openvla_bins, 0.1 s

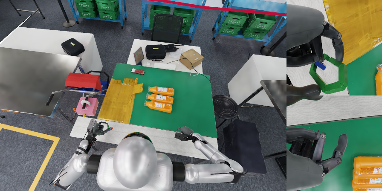R 294 319 1193, -52 37 77, -23 -93 29, 58, tips 12 83 133, 8 144 142, -4 97 79, -24 102 82, -45 98 76. L -305 256 1186, 91 -18 37, 35 80 -49, 43, tips -2 -95 126, -6 -139 144, -11 -95 78, -31 -98 78, -52 -94 71. Camera 1341, 3 -54 -84

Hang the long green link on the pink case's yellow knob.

126 127 128 127 127 129 151 128 128 128 128 128 128 128 128 128 128 128 128 128 128 128 113 126 130 130 118 110 0 128 128 128 128 128 128 128 128 128 128 128 128 128 128 128
